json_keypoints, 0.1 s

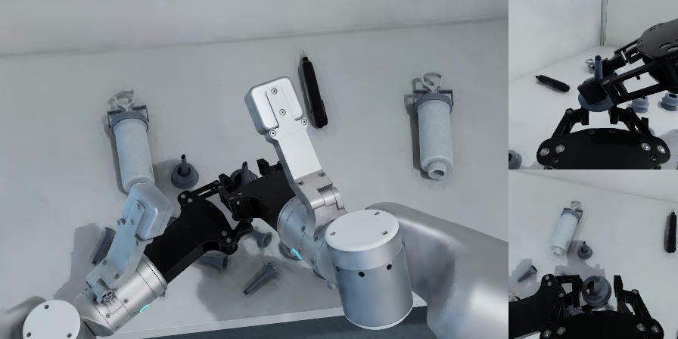R 570 36 162, 77 35 -53, 41 -91 0, 40. L 571 43 128, 63 -77 9, -78 -63 0, 20. Camera 110 57 802, 59 -4 -81, -6 -100 0
{"right": {"points": [476.8, -5.8, 225.0, 557.4, 63.7, 162.0, 582.1, 9.1, 161.8]}, "left": {"points": [496.0, 135.3, 117.3, 555.8, 29.9, 128.4, 587.0, 55.2, 128.3]}}

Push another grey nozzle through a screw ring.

{"right": {"points": [479.7, -4.9, 233.8, 560.6, 64.2, 171.0, 584.8, 10.8, 170.8]}, "left": {"points": [496.0, 135.3, 117.3, 563.6, 36.3, 128.4, 579.1, 48.9, 128.3]}}
